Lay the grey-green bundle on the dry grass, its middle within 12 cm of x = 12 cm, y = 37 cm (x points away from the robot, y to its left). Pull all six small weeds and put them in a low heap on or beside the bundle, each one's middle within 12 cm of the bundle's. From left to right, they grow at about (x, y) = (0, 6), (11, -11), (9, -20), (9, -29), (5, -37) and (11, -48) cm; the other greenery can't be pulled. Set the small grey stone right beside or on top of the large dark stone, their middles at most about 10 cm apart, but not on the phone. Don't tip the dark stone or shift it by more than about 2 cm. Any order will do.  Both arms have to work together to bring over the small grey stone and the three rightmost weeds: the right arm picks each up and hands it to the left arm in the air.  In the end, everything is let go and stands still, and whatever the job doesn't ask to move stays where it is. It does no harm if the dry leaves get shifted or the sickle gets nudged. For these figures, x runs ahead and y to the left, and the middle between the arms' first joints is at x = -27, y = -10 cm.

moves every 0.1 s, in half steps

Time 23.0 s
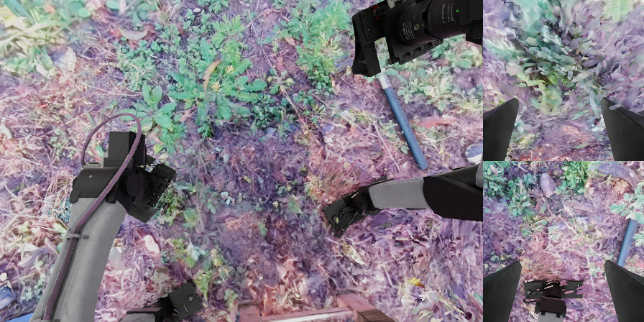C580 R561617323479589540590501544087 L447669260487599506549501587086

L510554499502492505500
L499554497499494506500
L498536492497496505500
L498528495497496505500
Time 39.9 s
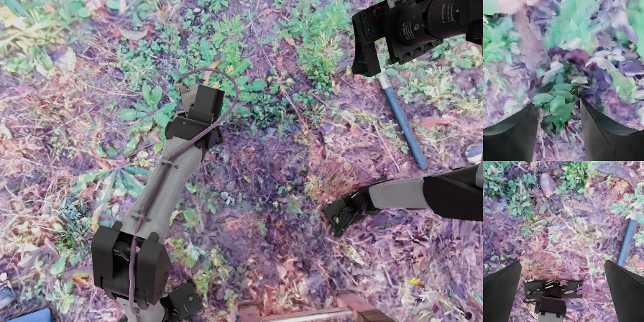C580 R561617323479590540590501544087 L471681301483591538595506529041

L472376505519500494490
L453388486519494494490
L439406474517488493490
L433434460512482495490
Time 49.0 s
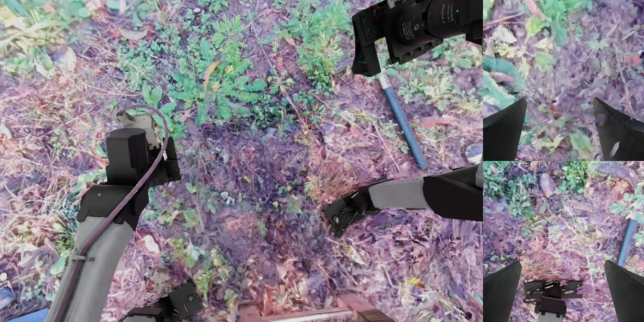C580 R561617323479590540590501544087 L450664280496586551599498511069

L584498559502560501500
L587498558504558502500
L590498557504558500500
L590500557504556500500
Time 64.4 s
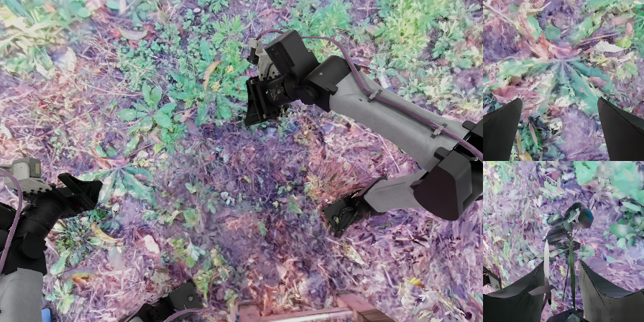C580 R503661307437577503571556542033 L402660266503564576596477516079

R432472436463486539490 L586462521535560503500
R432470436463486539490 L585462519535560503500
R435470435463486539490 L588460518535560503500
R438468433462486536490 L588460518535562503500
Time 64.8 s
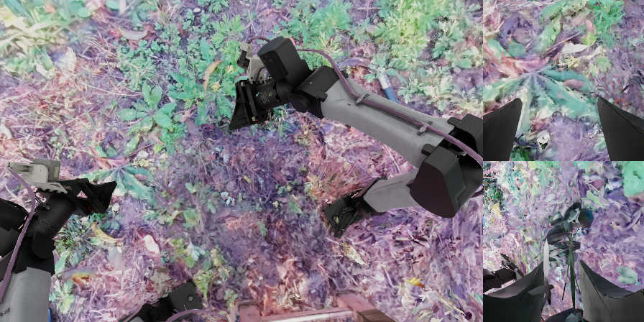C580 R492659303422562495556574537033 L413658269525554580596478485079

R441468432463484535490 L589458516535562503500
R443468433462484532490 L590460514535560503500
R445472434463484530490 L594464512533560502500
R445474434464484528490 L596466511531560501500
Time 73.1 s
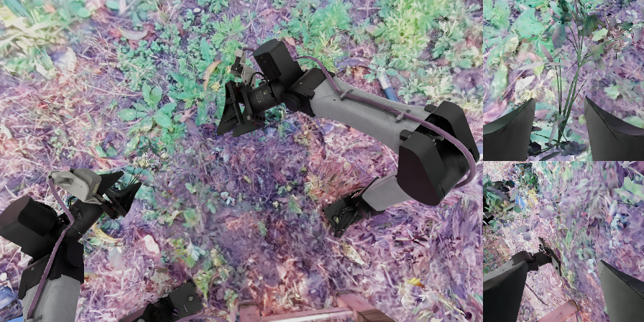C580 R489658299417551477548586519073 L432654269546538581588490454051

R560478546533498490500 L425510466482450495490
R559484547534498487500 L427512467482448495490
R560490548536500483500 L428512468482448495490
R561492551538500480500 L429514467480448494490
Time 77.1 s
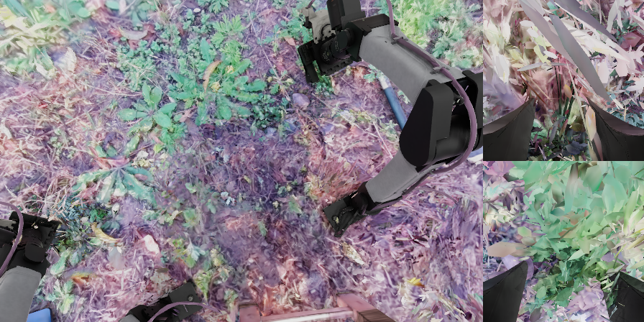C580 R553680349482594530588502547073 L361685237438575524536499593050

R511526483494504494500 L501516494
R512526482494504494500 L501516494
R512526482494504494500 L501516494
R510520485494502494500 L500514496
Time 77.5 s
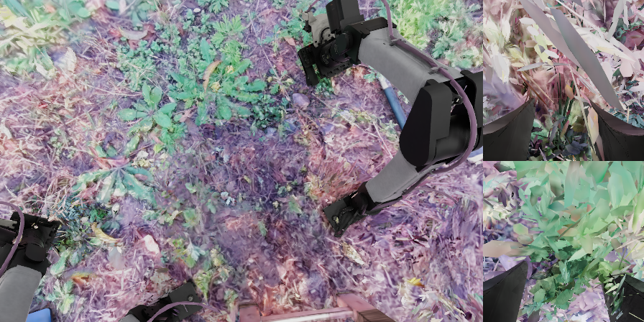C580 R554682348483594528588502547073 L361686236438575523535500594050

R506510494 L500510496
R502506496 L501506498
R501502498 L501506498
L499504497
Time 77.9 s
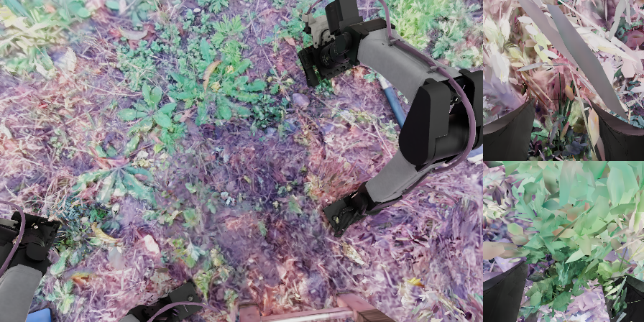C580 R555683347484595528588501547073 L361687236438575523535500594050

L499504497
L499504497
L499504497
R499500497500500500460 L499504497498500499529
R499500497500500500460 L499504497498500499529
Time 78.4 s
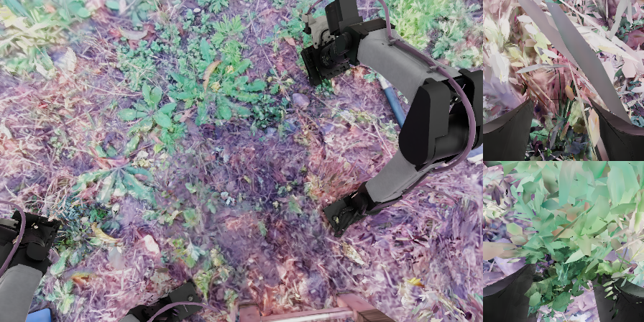C580 R555683347485595528589501547053 L361688236439576522535501594065

R498500499500500500460 L499502497500500500524
R499500497500500500460 L499490502
R501500498500500500460 L498490504
R501500498500502500460 L498490504
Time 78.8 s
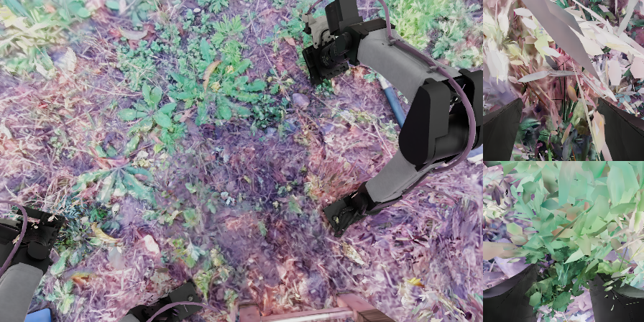C580 R555683347485595528589501546049 L361689236439576521535501594077

L498490504
R500490500 L498466504
R501482498 L500442504
R500448500 L506400510
R499414502 L498356524509502509500
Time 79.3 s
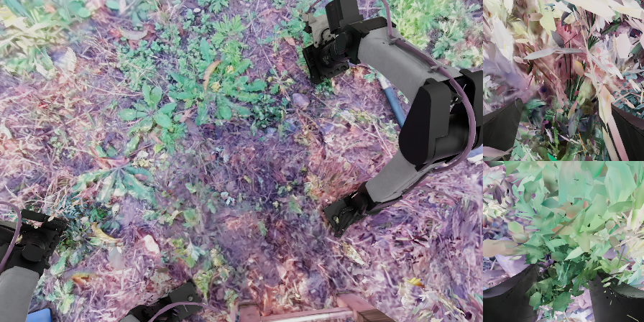C580 R556682345486596524589502546049 L366685233445581518535504594078

R480402491 L504352543514504517500
R456400501516500504490 L520372552517506518500
R436404497517498514490 L542412548518520512500
R431414488512498520490 L550432543520532509500
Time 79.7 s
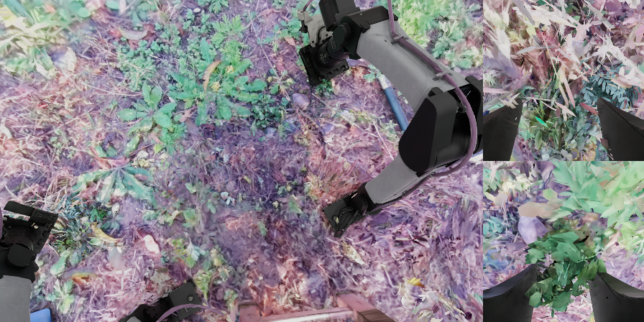C580 R551674340486597520588503547049 L370669239441577526541500591078

R432428484506500526490 L558444540521542507500
R423436479502500530490 L568462539519550503500
R417438473499498536490 L570470542519556503500
R413436472498498538490 L570470542520558504500
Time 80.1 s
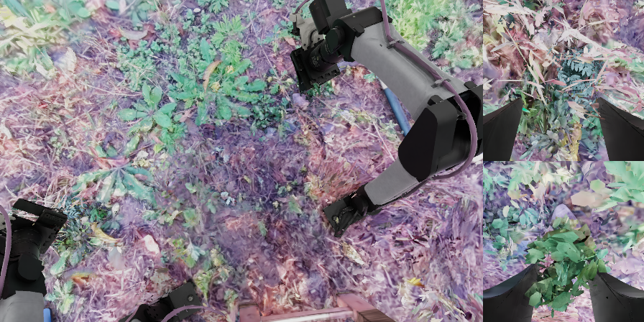C580 R542671334478597515588513546049 L379665243447573544558494581078

R411436471499498540490 L574470544520560504500
R411436468496498541490 L574470544522562505500
R411440463495496543490 L574472544522562505500
R413442460493496542490 L575472542522562505500
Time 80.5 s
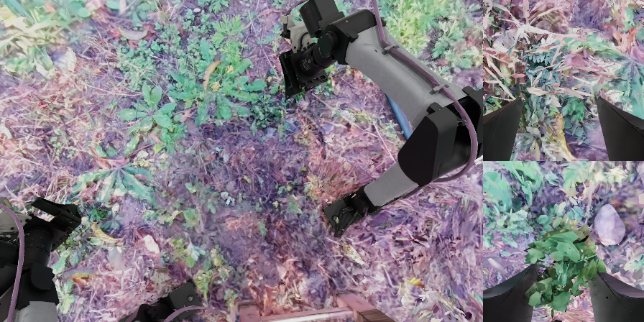C580 R531668329464593509585528544049 L388663248460568562577488563078

R413446455491496543490 L576472541522564505500
R416450450486496543490 L576470541522564505500
R417454448485496544490 L577470539522564505500
R417452447485494544490 L575468538524562506500
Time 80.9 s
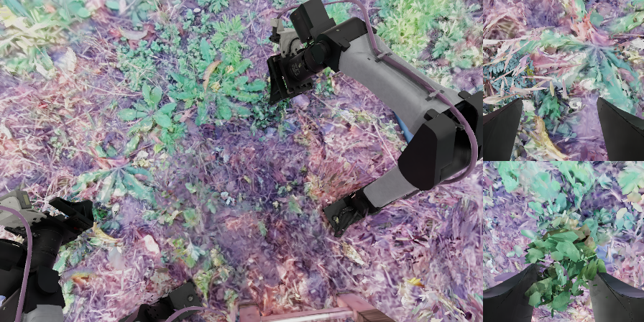C580 R521666324452587503580543543049 L396661252476563574589484542078

R419450443483494545490 L576468536524562506500
R419446443483494545490 L577468534526564507500
R422446442481494544490 L577468534526564507500
R423444440481494544490 L578470533526564507500
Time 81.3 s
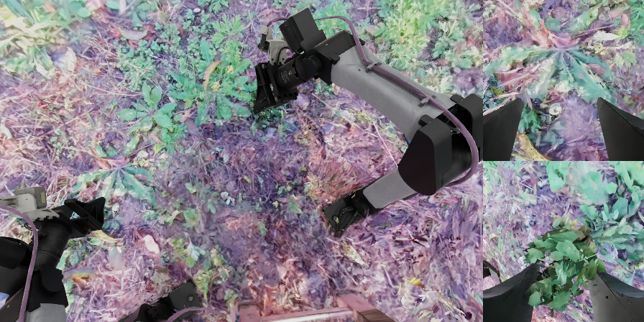C580 R509664316435576495569561538049 L406658257499555584598483512078

R424444439479494543490 L580472532525564504500
R427444438480492541490 L579474531525564504500
R428444436478492541490 L578472533525562504500
R430444435479492539490 L578466533527562505500
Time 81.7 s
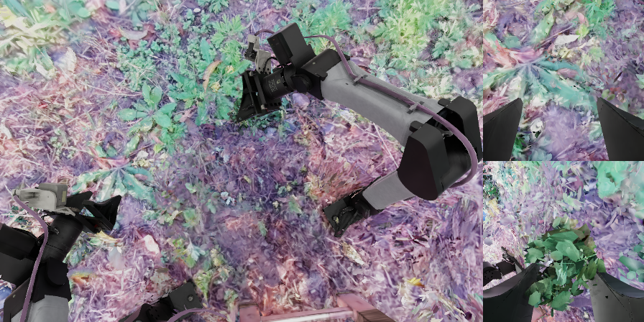C580 R497663309423563488556576534049 L417658261523548585597483483078

R433442435478494536490 L577460534528562503500
R437442436478494533490 L574454535529562504500
R438444437478494532490 L577450539531560505500
R440446438478492529490 L579450538531560505500
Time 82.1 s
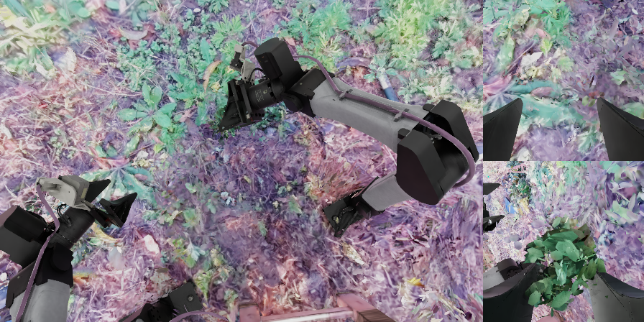C580 R485659301414548483543586529049 L428657265546542579589485456078

R441450437479492527490 L584450538531558505500
R440456438478492524490 L585450541532558504500
R441470441478494520490 L586454542529552502500
R441480445476494515490 L584458543527546501500
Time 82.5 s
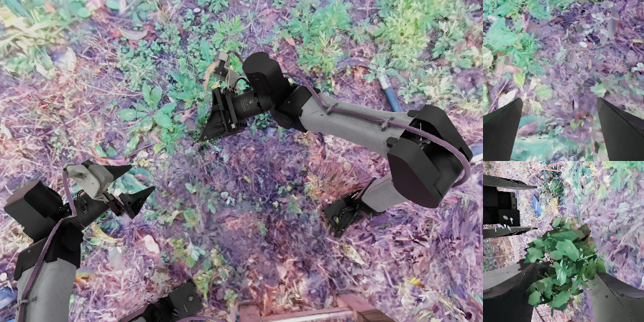C580 R476654294409535479529592526049 L439655270563537569576491435078

R441496450481496506490 L583464544522534501500
R437502457487498500490 L578470549519524499500
R434504471493500501490 L570480547509514496500
R434494487 L557494537499504493500
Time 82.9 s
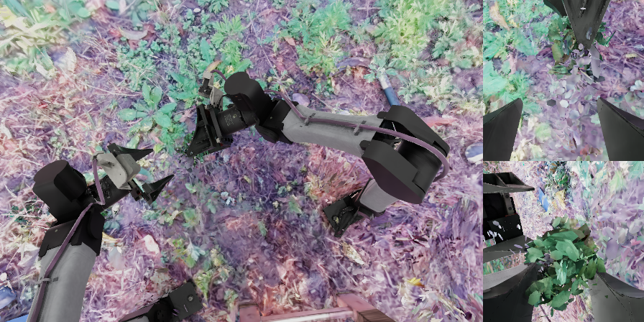C580 R467658285410533473529594517049 L452652278572531562565502424078

R438482501503504506490 L545502531495500493500
R454474505505502507490 L529500518494498494500
R467470507506502510490 L525506513494498494500
R477470508506500510490 L522502514
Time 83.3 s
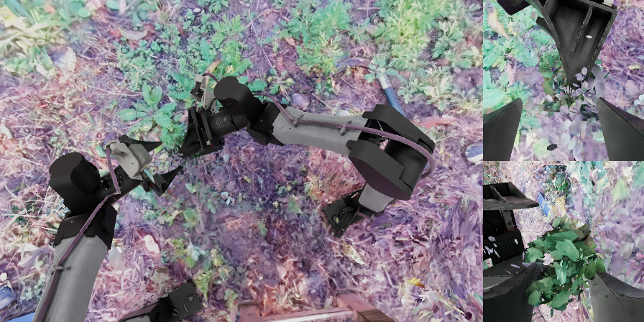C580 R462659284410534474531594516049 L457653283572530562565501424078

R480470507507500508490 L525506513496502495500
R481472506507500508490 L523508508493502496500
R481470506507498508490 L520504509
R486478504505498507490 L518494512
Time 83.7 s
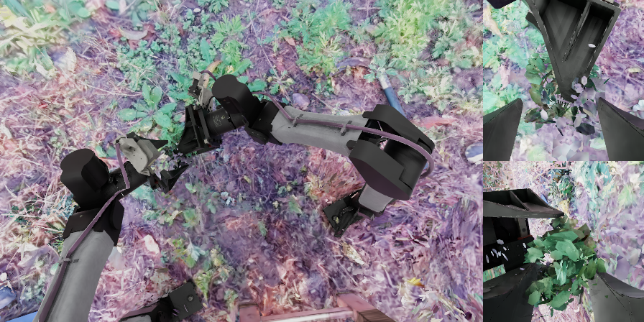C580 R460657285409533475529594517049 L460656285572532562566498425078

R492486502504498505490 L519494515
R498496499 L519494515
L515490510
L510486507
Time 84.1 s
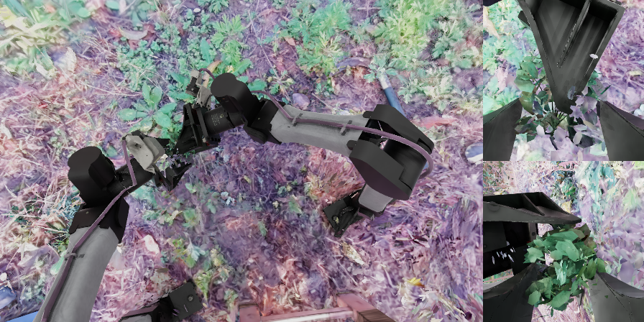C580 R459656285408531475528594518049 L462657286572532562566498425078

L508484506
L508484506505504498500
L508484506505504498500
L509484505504504497500
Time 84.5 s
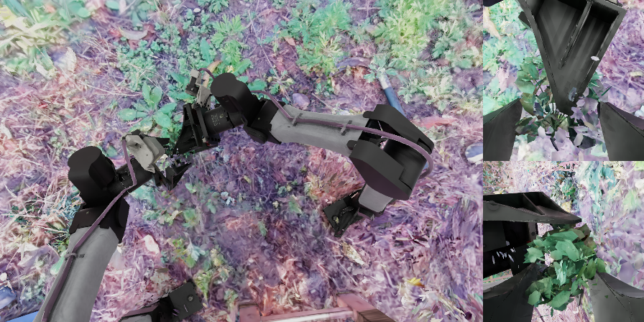C580 R459656285408531475527594519049 L462657286572532562566498425078

L507486504
L504486505
L503488504
L504490502
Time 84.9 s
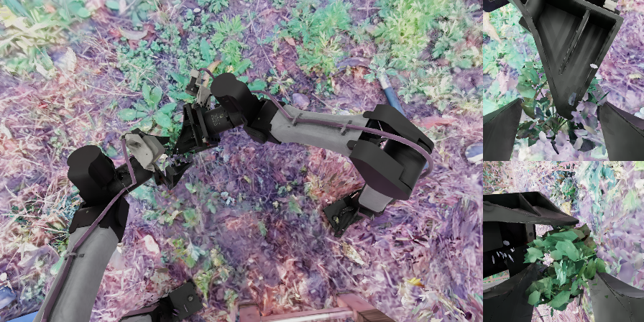C580 R459656285408531475527594519049 L463656287572531562565498424078

L502494501
hold
hold
hold
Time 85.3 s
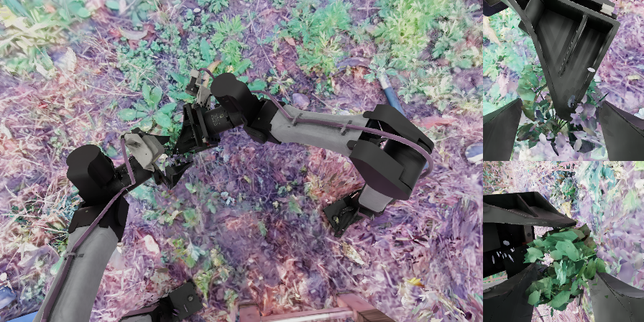C580 R459656285408531475527594519049 L463655287573531561565498424078

hold
L500502500500500500460
L500500500500500500460
L500500500500500500460
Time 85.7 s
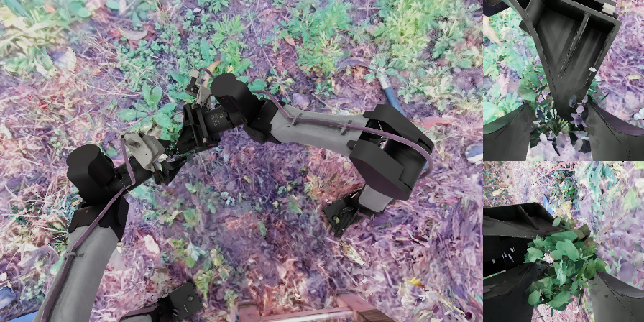C580 R459656285408531475527594519049 L463655287573531561565498424051

L500500500500500500460
L500500500500500500460
L500500500500500500460
hold
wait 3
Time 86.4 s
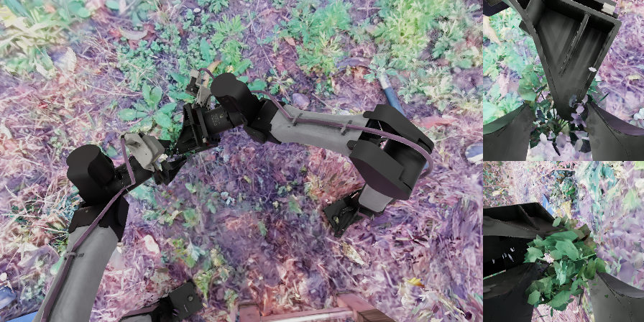C580 R459656285408531475527594519049 L463655287573531561565498424051

R498500499500500500540
R498500499500500500540
R500500500500500500532
hold
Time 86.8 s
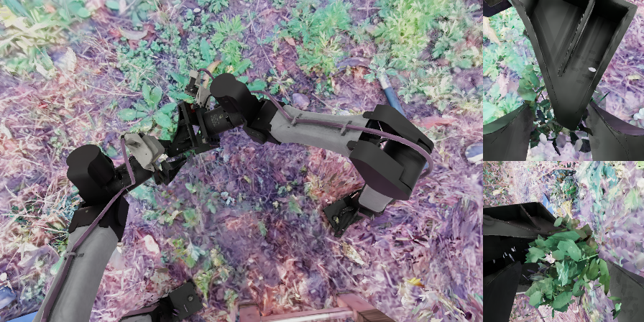C580 R459655285409531474527594519087 L463655287573531561565498424051

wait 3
R512498507 L490496490
R525494509 L476492481
R546490511 L456486467
R568484521 L434474462506500501490
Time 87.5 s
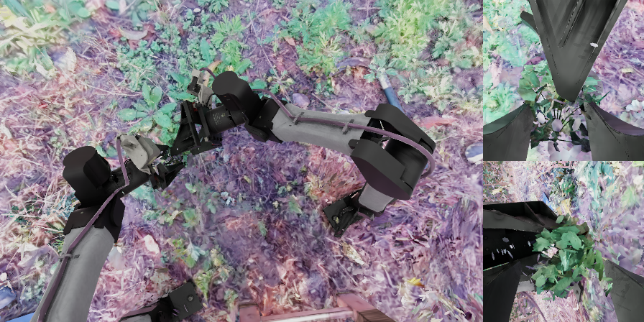C580 R462656286409532474528594518087 L460657283573533559565491425050

R582484526505500498500 L420468468511498506490
R583486527509498496500 L417468476513498509490
R580496525520494488500 L416474487513496514490
R577504526529492479500 L413478492512494516490
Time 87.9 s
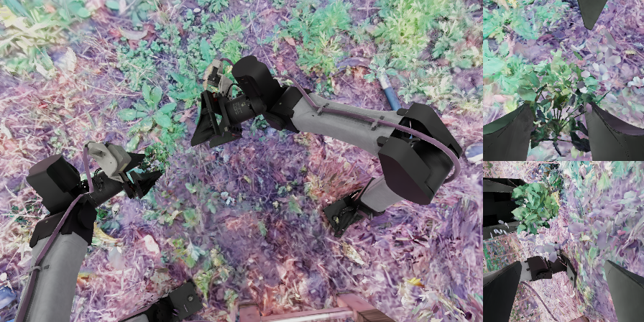C580 R475657291413541474538591517087 L446655279570536562569489428050

R566498529538488480500 L412488496508492518490
R552482542549488485500 L408498498504490518490
R549478549555488486500 L408510498498486517490
R548486551555490482500 L406514497495484518490
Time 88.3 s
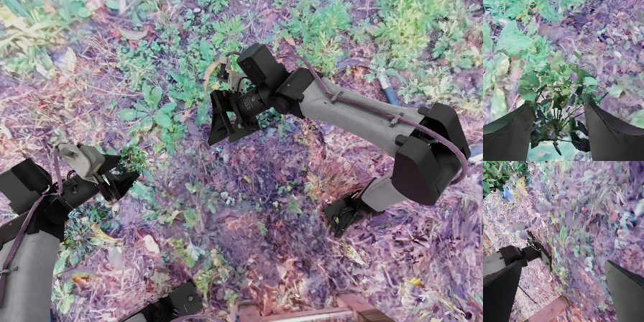C580 R485658294423558474551581531087 L433654278564541565574490433050

R548492551554490479500 L404516494491482520490
R547496552553492477500 L402516493489480521490
R549500553551492473500 L400518492489480521490
R553500553550492470500 L400520492487480520490
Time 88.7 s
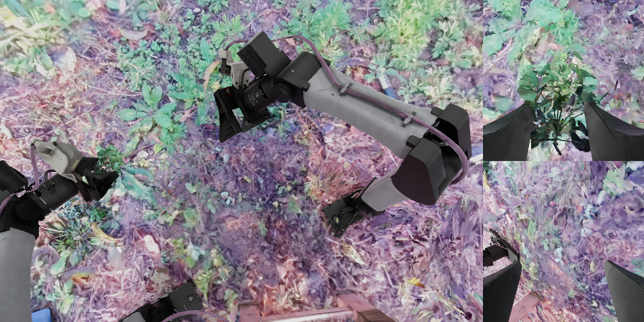C580 R492658298435573482559565548087 L419656277554549568581491442050

R552504555548494469500 L399522489485478519490
R554508556547494468500 L400522487482478520490
R557510555546494466500 L401520485481478519490
R557512554544494465500 L399520485481478519490
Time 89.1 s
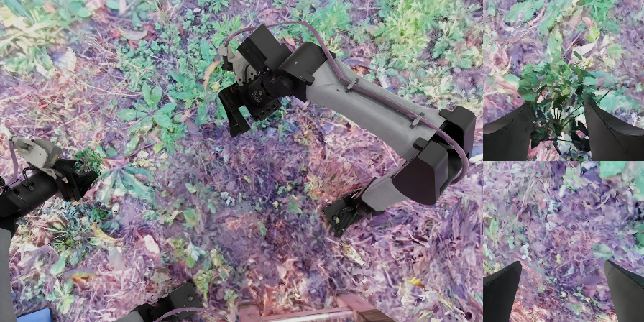C580 R499659304448585494565544562087 L404658277542558569588493453050

R558516552545494463500 L399522485482478517490
R558518549543494462500 L400524483483480516490
R560520548541494461500 L403528482483480516490
R559518547541494461500 L404530480483480516490
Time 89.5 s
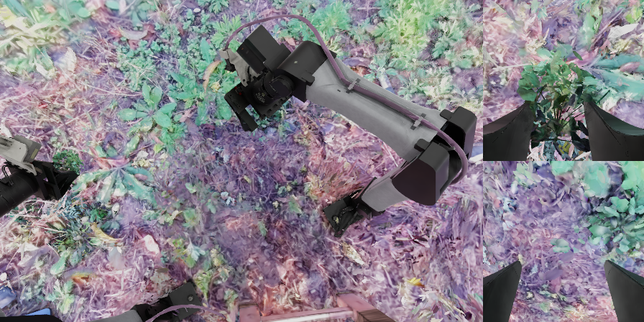C580 R507662310463593508568521570087 L389661276531566568593495463050

R560528548536496467500 L409538479483484514490
R565540548530498470500 L412546478485486510490
R562560540519498478500 L425562478487492507490
R557570533509500482500 L436572479491496504490
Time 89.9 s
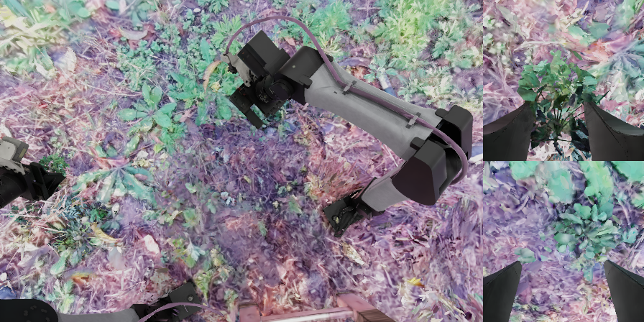C580 R512668316471594520567505574087 L377668275524571566595496470050

R545572522505502487500 L458576482494498506490
R530570512501502489500 L473568488497500505490
R526570503498502487500 L491562484
R526556498498502487500 L503556477494500499490
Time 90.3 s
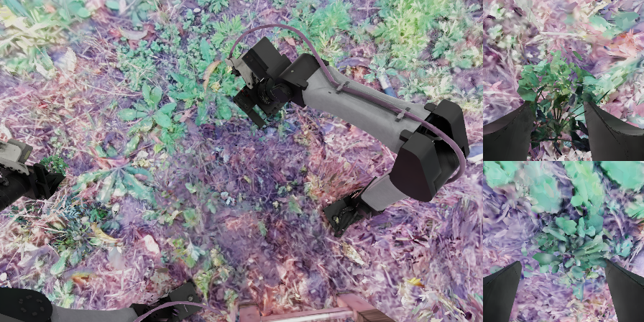C580 R513675319472593521567503574087 L372676276521571567595500470050

R526550498498502487500 L504556475493500496490
R522546501499504490500 L504552475493500496490
R522548501499504490500 L503550477494500499490
R527548496497504489500 L504550475493500496490
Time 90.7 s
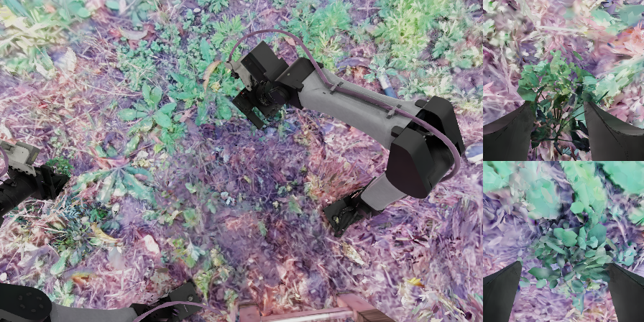C580 R512679320471593522566503575087 L373680276521571567595500470050

R527544496497504489500 L504546475493500496490
R526540498497504489500 L503546477493500496490
R526540498499504490500 L503544477494500499490
R526542498499504490500 L504544475494498499490
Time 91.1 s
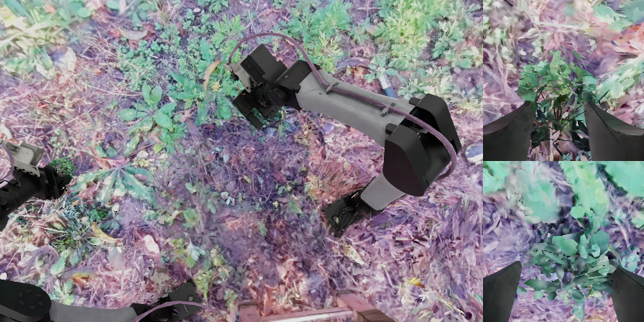C580 R512681320472593521566503575087 L372683276521571567595500469050

R527536496497504489500 L507538474493498496490
R527532496497504489500 L507534474493498496490
R527528496497504489500 L504528475493498496490
R527526496499504490500 L504528475493498496490
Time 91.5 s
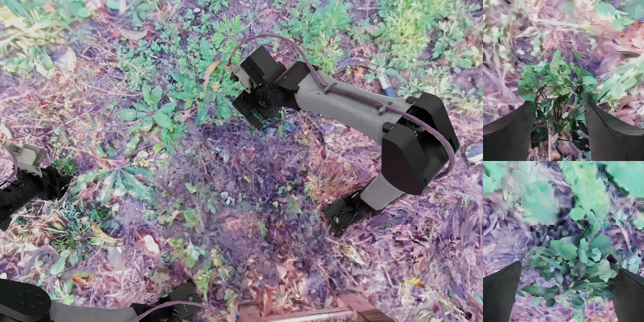C580 R512683320472594521566503575087 L373684276521571567595501469050

R527524496499504490500 L504526475493498496490
R527524496499504490500 L504526475493498496490
R521520495498502492500 L501522480495500497490
R514514499 L502514488
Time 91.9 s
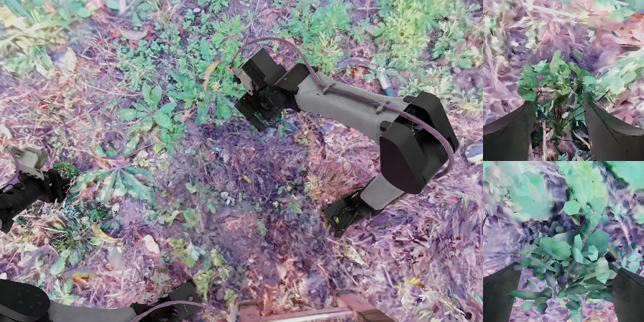C580 R515685320475595521567501574087 L373686274522572566595499470050

R507506499 L502510492
R504502500 L503506495
L503506495
L503506495
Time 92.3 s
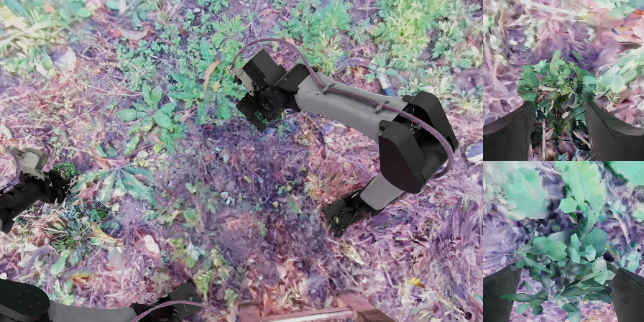C580 R515686320476595521567501574087 L373687274522572566595499469050

L503506495
L503506495
L502504496
L502504496
L502504496
L501504498
L501504498
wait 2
R498500499500500500460 L501502498498498499539
R498498499500500500460 L501502498498498499539
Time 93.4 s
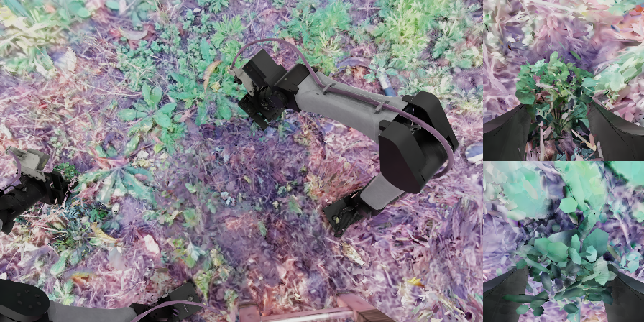C580 R515686320476595521567501574070 L373687273522572565595498469056

R500500500500500500460 L499500502500500500530
R500498500500500500460 L498492508
R500500500500500500460 L498490508
R500498500500500500460 L498490508
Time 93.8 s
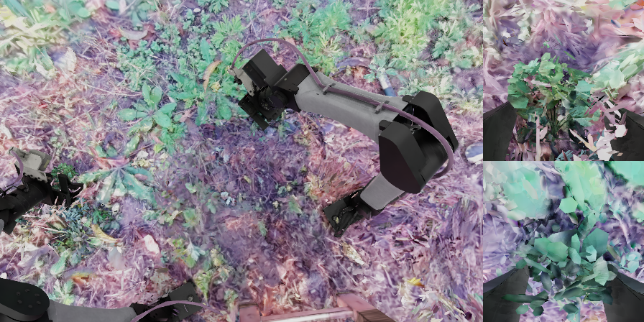C580 R515686320476595521567501574069 L373689272522573564595497470086

L498490508
R500488500 L498464508
R500476500 L498440508
R497438501 L503398511504500505500
R495398502 L503356520510500510500
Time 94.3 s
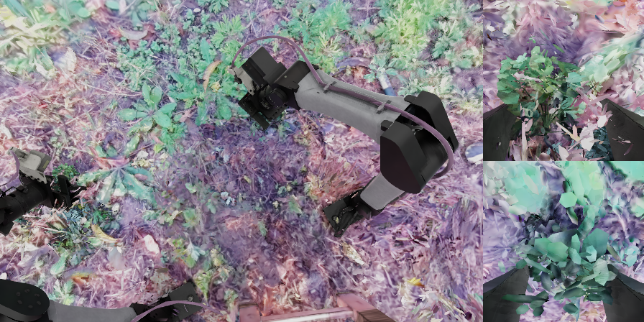C580 R517683318480597517567501574069 L377686269527575560595489471086

R472388492504502505490 L520348527516502513500
R436382497514502517490 L533356531518504517500
R424398484503504529490 L560386528520510509500
R425416471491508538490 L577412521522516501500
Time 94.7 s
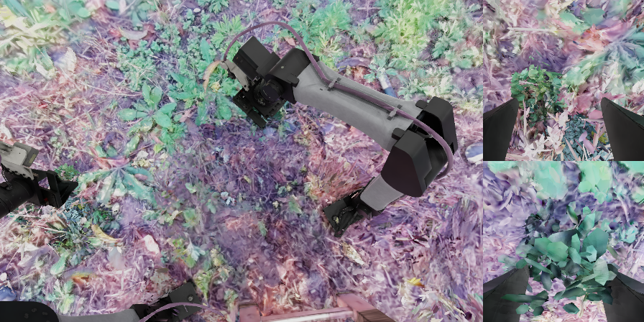C580 R512672316479596516567503574069 L382670272525573564595495468086

R430432469479510543490 L589434512522520493500
R430434462473510549490 L594440512525522491500
R426434460470508552490 L598440512527526492500
R425434462468508555490 L599436515530528491500
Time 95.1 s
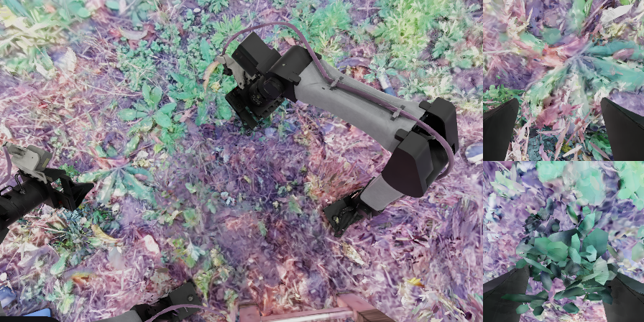C580 R504669311463593505569524568069 L395666271536566565591490460086

R429434459466508554490 L597436518533528493500
R432438454464508554490 L598438516533530493500
R438444446461508552490 L600440513533530493500
R443448442460506549490 L600440513536530492500
